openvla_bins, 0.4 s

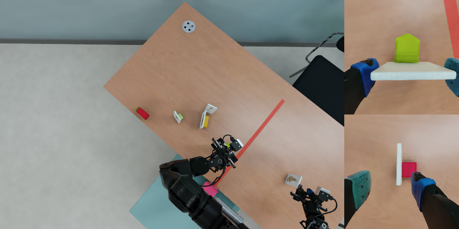R 601 337 1063, 23 -47 85, 90 43 -1, 36. L 271 168 1156, 41 -15 90, 59 80 -13, 60. Camera 1277, 0 -17 -99

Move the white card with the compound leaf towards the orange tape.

128 128 128 128 128 128 96 136 142 140 127 129 132 52
